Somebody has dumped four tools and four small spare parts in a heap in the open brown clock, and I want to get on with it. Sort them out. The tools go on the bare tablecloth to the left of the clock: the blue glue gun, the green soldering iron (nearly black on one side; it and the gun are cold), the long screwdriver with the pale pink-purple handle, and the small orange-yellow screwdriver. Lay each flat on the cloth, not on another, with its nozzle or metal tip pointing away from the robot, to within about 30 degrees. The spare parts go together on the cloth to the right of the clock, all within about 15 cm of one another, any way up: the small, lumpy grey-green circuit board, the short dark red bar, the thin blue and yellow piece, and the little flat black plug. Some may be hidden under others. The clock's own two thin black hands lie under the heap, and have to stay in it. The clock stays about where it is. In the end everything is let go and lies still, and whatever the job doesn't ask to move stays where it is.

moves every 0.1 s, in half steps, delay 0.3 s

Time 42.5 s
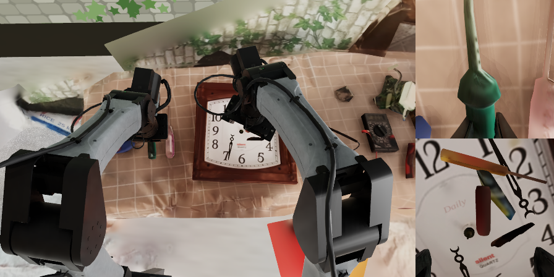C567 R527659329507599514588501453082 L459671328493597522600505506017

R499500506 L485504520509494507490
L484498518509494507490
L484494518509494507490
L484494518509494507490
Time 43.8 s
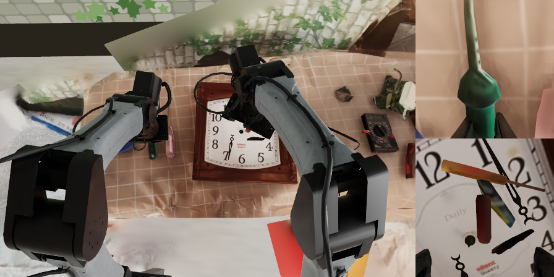C567 R528659330509599515588500452082 L459673329492597523599506509017

R502516502500498500463 L492494515507500505490
R506524501500496500483 L492494515507500505490
R506532501498496500492 L495496511
R508536499
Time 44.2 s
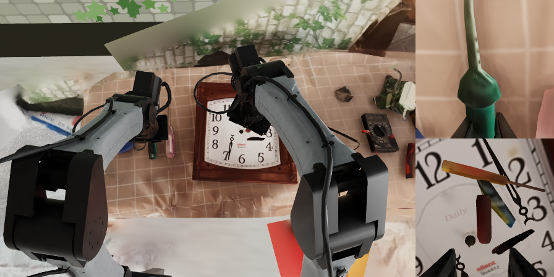C567 R528659330508598515588500452034 L458673330491597524599507509017

R508536501 L506500497
R508534499 L505502493
R508530499 L505502493
R508530497 L505502493
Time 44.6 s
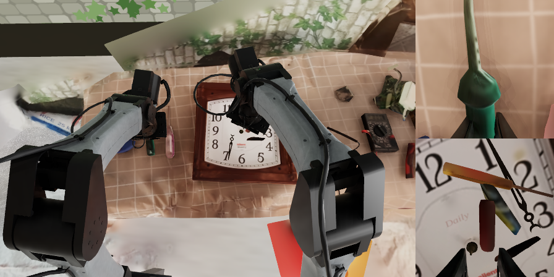C567 R527662331508598515588500453026 L457672332489596527599509511017

R508530497 L505502495
R508530497 L505502495
R508524497 L505502495
R508518497 L505500495
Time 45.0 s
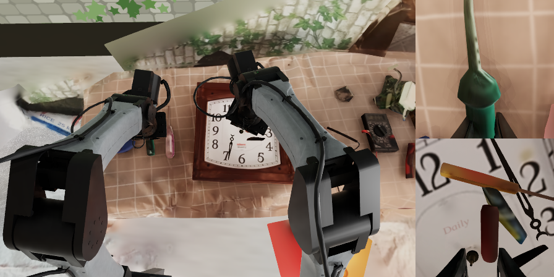C567 R527665332508598516589500454026 L457672332489596527599509510017

R507514495 L503500495
R509514493 L503500495
R509514493
R509514493
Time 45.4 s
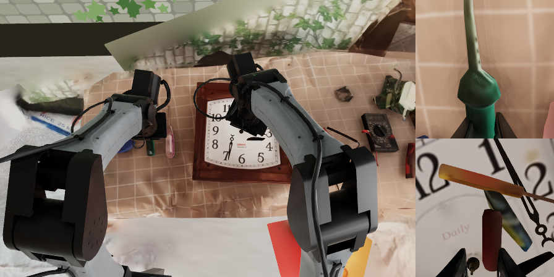C567 R527666332508598516589500454026 L457673331490596526599508510017

R507510495
R506506497 L499498504
L499498504
hold
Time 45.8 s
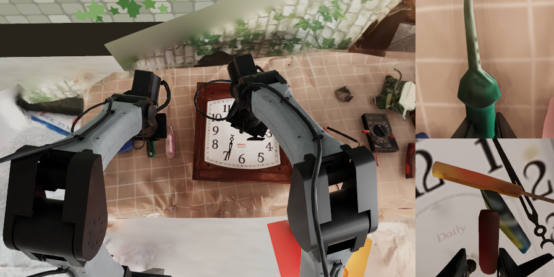C567 R528667331509599515589499454026 L457673331490596525599508509017

hold
hold
hold
hold
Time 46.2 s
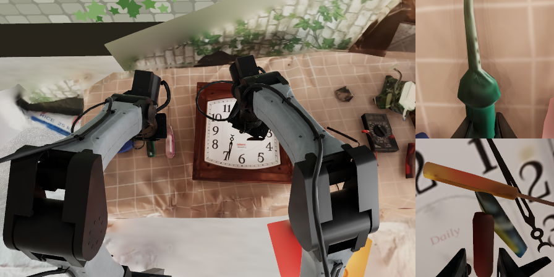C567 R528668331508599514589499454026 L457673331490596525599508509017

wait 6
R500498500500498500475 L500498502502500500515
R500498498500498500475 L500498502500500500515
R500498498500498500490 L500498502500500500513
R500498498500500500490
R500498498500500500490 L499502496
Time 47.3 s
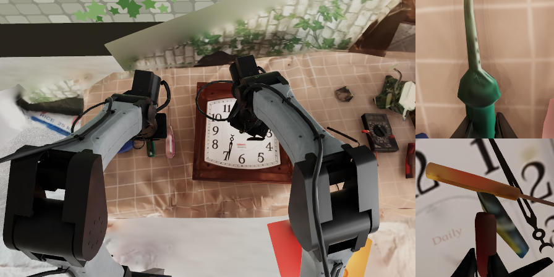C567 R528668331508599515589500454012 L457672331490596526599508510031

L499504494
R500484498 L499486494
R500470498 L499466494
R511448505 L490442489498494500500
R521426509 L483422482500490500500
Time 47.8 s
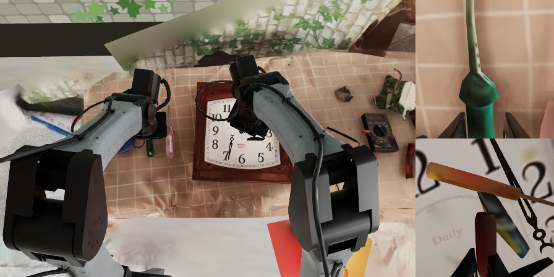C567 R528668331508599515589500454012 L457672331490596526599508510031

R546424522 L465416467500482498500
R567436529506498499490 L447416455500474498500
R579454527 L434428447498470498500
R581464529504494499490 L431442441496470499500
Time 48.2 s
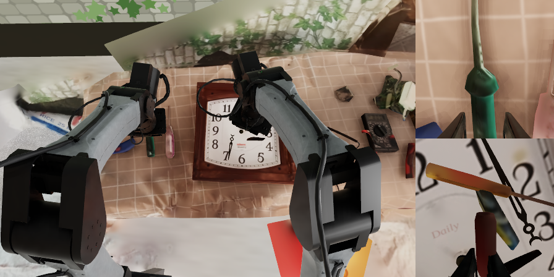C567 R532662333508599514589499454012 L455663330489596525599508513031

R575472532506492499490 L432452437496470499500
R574480534504492499490 L430460435496470501500
R572488534502492500490 L432464431496470501500
R574494536502492500490 L431472425494470501500
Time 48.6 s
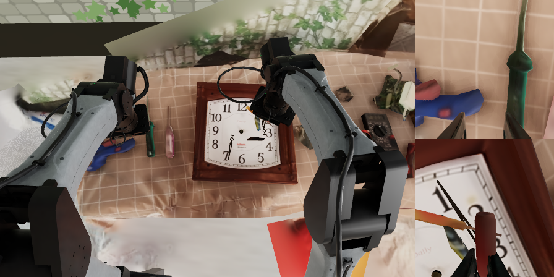C567 R545659336508599514589500454012 L446655325487596524596507526031

R574498534500492500490 L431474425494470499500
R573498532500492500490 L433472425496470499500
R574496534500492500490 L433472427496472501500
R573498532500492500490 L437472426496472501500
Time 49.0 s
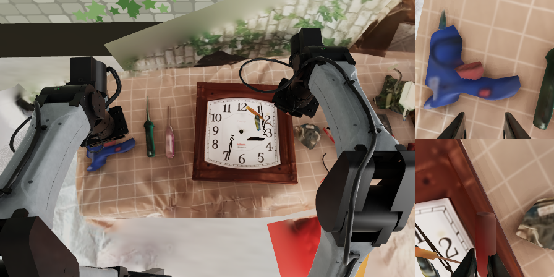C567 R558658340508599515589500455012 L435650317484596522592507540031

R573508530500492500490 L439474428496472501500
R569520529500492500490 L437476428494472499500
R554544523500492500490 L439474428494474499500
R539560521500492500490 L439472428496474501500
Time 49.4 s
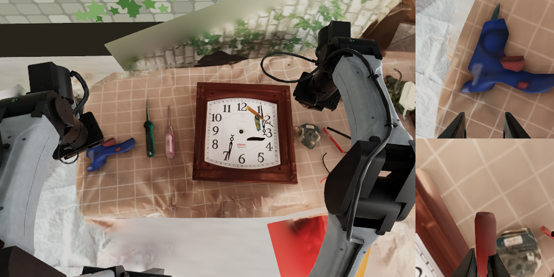C567 R571658345508598516590500456012 L423645309480596520584506553031

R518546516500492500490 L463474451498484500500
R507552519502494500490 L466470458500486502500
R501552518 L466470462500488502500
R500556516 L462470461503486504500
